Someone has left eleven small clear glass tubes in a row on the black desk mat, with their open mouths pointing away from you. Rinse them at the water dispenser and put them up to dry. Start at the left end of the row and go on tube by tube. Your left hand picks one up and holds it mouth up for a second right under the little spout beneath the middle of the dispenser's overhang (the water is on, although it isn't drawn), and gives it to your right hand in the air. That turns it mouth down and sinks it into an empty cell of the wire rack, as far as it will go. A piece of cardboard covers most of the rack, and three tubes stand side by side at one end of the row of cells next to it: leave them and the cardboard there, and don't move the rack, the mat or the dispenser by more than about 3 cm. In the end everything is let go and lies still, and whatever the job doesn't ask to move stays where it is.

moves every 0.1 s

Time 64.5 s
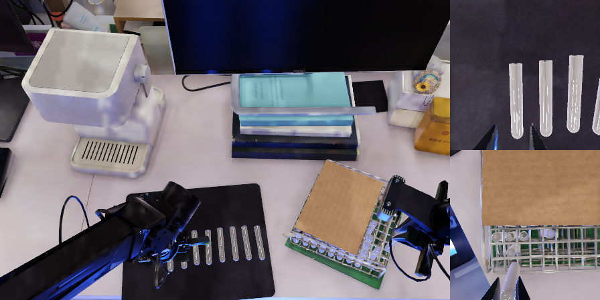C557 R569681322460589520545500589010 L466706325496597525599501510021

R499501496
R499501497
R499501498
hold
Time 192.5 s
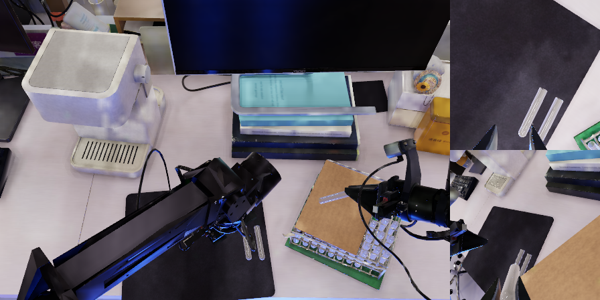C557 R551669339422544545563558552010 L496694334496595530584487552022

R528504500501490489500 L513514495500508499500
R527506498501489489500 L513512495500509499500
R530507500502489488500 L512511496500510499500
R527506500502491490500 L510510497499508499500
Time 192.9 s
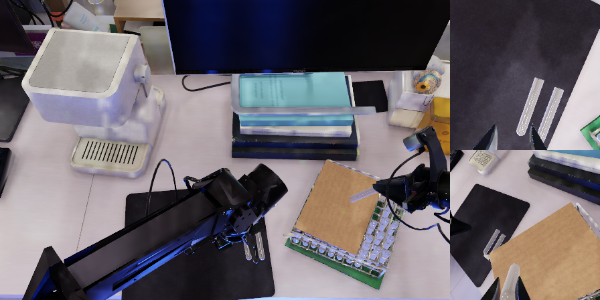C557 R563670341425555537564546561010 L500698332498595530589488543022

R525508499501490488500 L510510497499509499500
R527509501502488485500 L509511497500511499500
R519508498501491490500 L508507497500509499500
R515509497500491489500 L507506498500509499500
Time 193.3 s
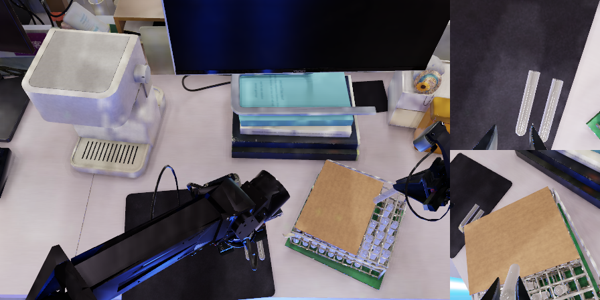C557 R571673342431565531563534570010 L502702331501596529593489534022

R516508499501490487500 L507506499500510499500
R512507498500493490500 L506505499499508499500
R510509497500492490500 L506505499499509499500
R510509498501491488500 L505506498499510499500
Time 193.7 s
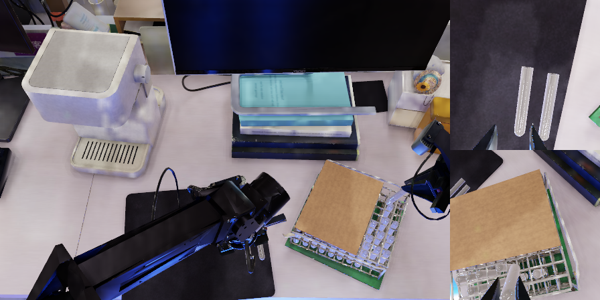C557 R576676343439575526559522578010 L503704331504596528596489524022

R508508498500493490500 L504504499500508499500
R505508497500493490500 L504503499500506499500
R504508497500492490500 L504503500500506499500
R504508498500492490500 L503503500500505498500
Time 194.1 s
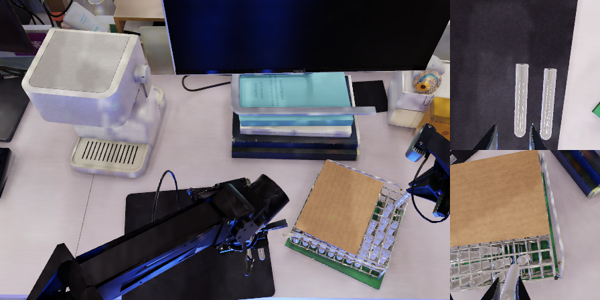C557 R579678343448582522553511584010 L504705330506596527598489517022

R503508497501492489500 L503503500500504498500
R503509497501492488500 L503502500500504499500
R502506498500494491500 L503500500500503499500
R501504497500496494500 L503500500
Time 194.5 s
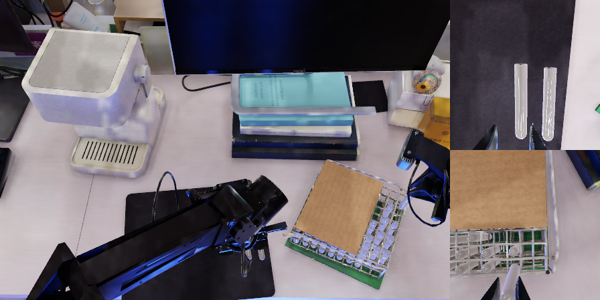C557 R580681343457588519546503589010 L504706330506596527599490513022

R501504497500497496500 L502500500
R500503497 L502500500
R500501497 L503500500
R499500497 L502500500
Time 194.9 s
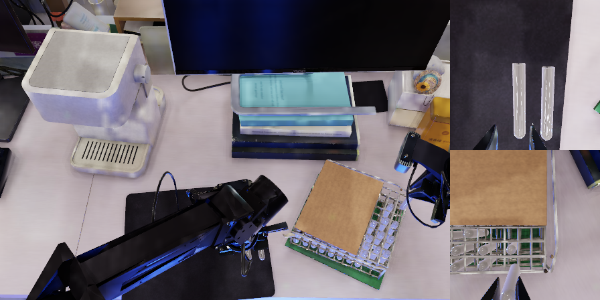C557 R580682343459589519544501590010 L504706330507596527599489513022

R499500497
R499500497
R499500497
R500500498
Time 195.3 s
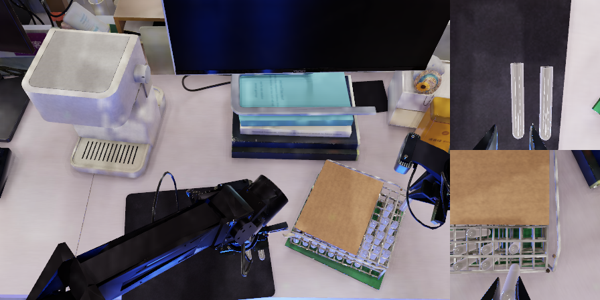C557 R580682342459589518544502590010 L504706330508596527599489513022

hold
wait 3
R499500501
R497500502
R498502502
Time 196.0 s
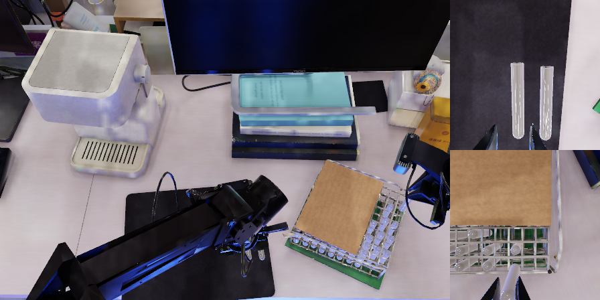C557 R579682342459589518544502590010 L504706330508596527599489513022

R499503501
R500505501
R500507501
R500508502
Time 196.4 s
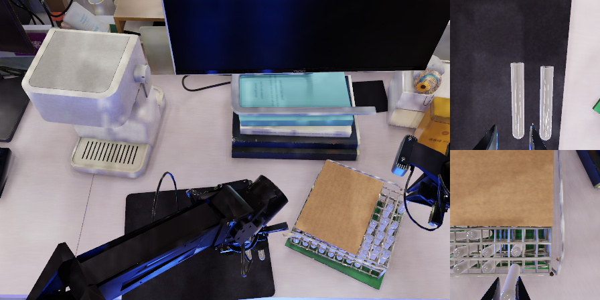C557 R579684342459590517544503590010 L504706330508596527599489513022

R500508502
R500505502
R500506502
R500508501
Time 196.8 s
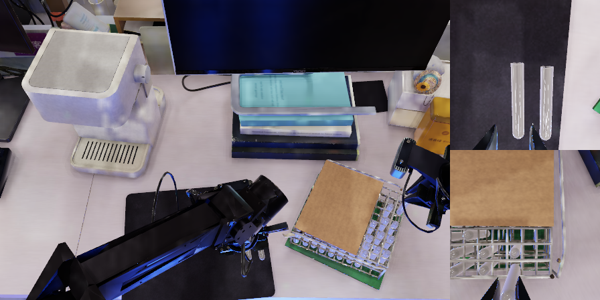C557 R579686342459590518544502590010 L504706330508596527599489513022

R500506501
R500503502
R500501502
hold
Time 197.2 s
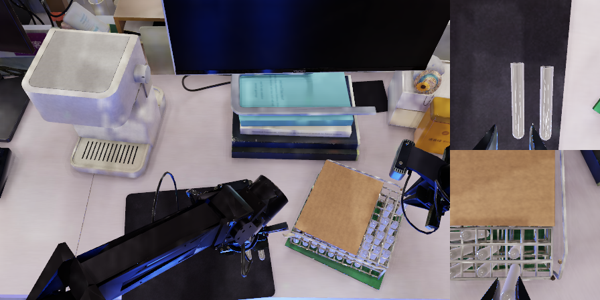C557 R579687342459589518544502590010 L504706330508596527599489513022

hold
R500505501 L501505502
R500509501 L501511504
R500514501 L502518505
R500516501 L502522505
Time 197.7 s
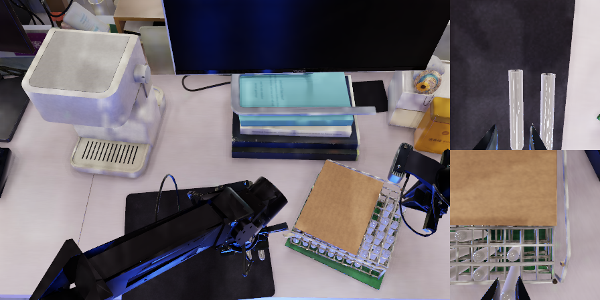C557 R579691342459590518544502590010 L505710332508596527599488513022

R500518501 L502519505
R500517501 L502516505
R500514502 L501511503
R500511502 L501508502
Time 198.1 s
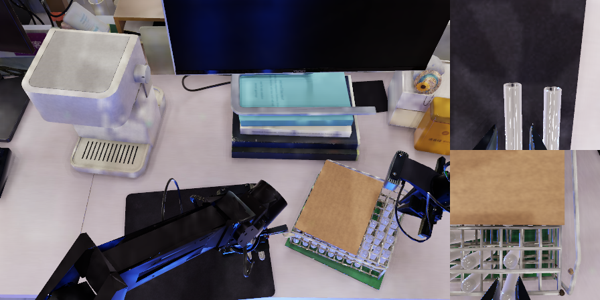C557 R579696342459589518544502590010 L505715333508596527598488513022

R500508501 L501505501
R500506501 L500504501
R500503501500500500514 L500504501500500499486
R500502500500500500508 L500504501500500499486
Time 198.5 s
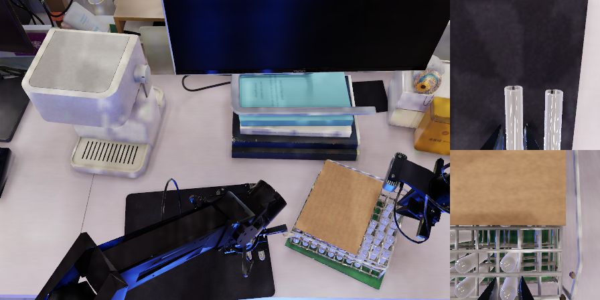C557 R579698342459589518544502590017 L505715333508596527598488513012

L501504500500500500494
L502503499
L502503500
L501503500
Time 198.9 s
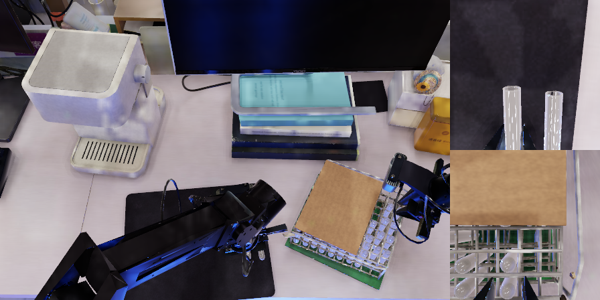C557 R579698342459589518544502590019 L505715334508596528598488513010

R500497500 L499498500502500500500
R500493500 L498491500504500500500
R500482500 L490481504510500501500
R500474500 L481471507516501503500
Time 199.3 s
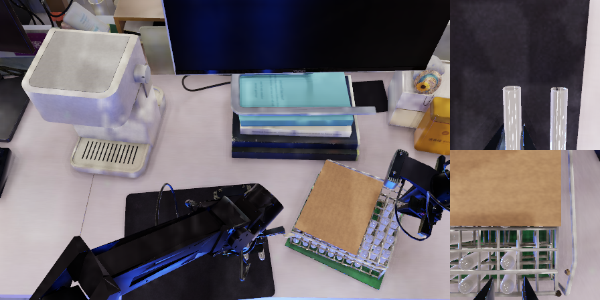C557 R579694343459589518544502590019 L503713333508594534599488511010

R500473499 L473467513517501502500
R500476497 L470471515515501502500
R500478497 L466475516514500502500
R500485497 L477481512510500502500
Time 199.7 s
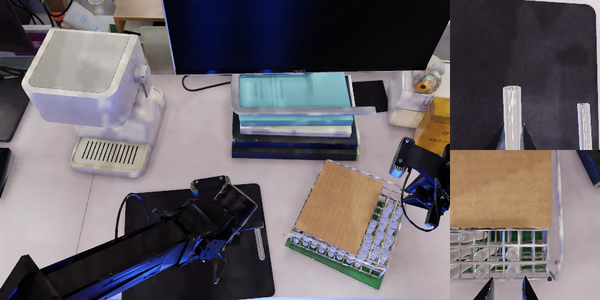C557 R579686343459589518544502590019 L492704338507587549599487508010

R500487497 L477483513510501501500
R500487498 L471484513511501501500
R500485499 L465481516513500502500
R500489499 L477483513511500501500
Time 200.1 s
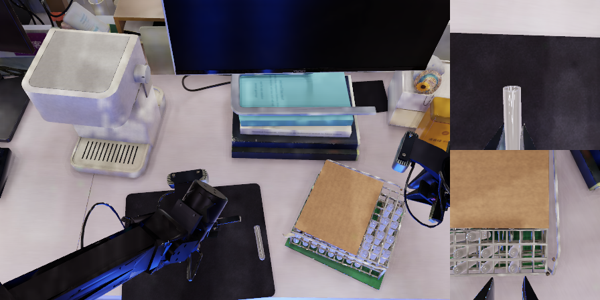C557 R579682343459589518544502590019 L483701341507582557599487506010

R500493498 L477485514510501501500
R500494498 L471486515511501502500
R500494499 L465484518513501502500
R500495499 L477486513510501501500
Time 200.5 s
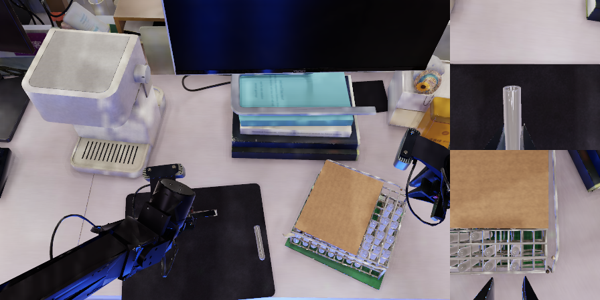C557 R579680343459589518544502590019 L470698347506574567599488504010

R500497499 L479486514510501500500
L474487515511502500500
L466485519513501501500
L479486514511501501500
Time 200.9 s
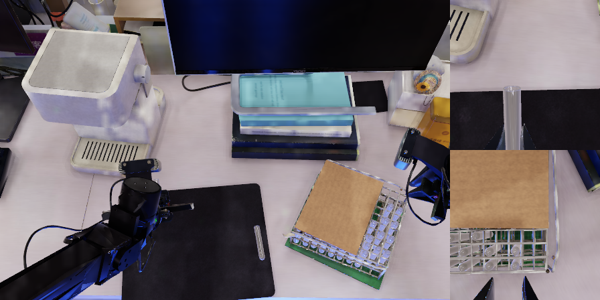C557 R579679343459589518544502590019 L460695352506566575599488502010

L480486515511502501500
L475487518512502501500
L467485521513501501500
L480486515510502501500
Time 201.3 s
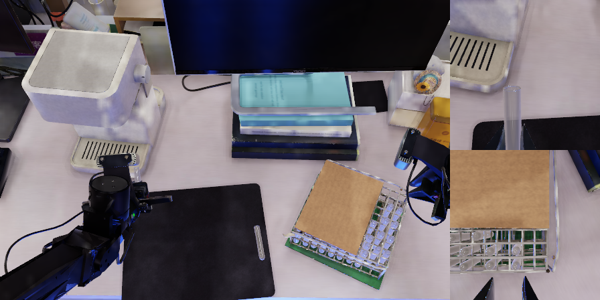C557 R579679342459589518544502590019 L450693358506556582599489500010

L481488516510502501500
L476489520512502501500
L469489524513501501500
L480488517510501501500
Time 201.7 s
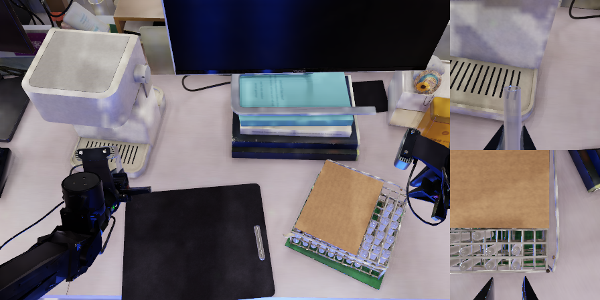C557 R579679342459589518544502590019 L440692364506547588599490499010

L483488518512502501500
L479489523516502502500
L480490519513501502500
L485486520515502502500
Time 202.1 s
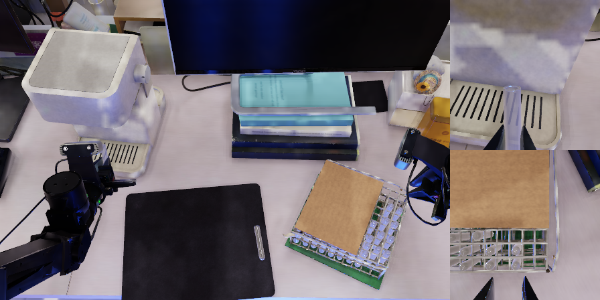C557 R579679342459589518544502590019 L432691371506534594600491496010

L486486522518503502500
L489487517514501501500
L492484516516501502500
L494484518517502502500
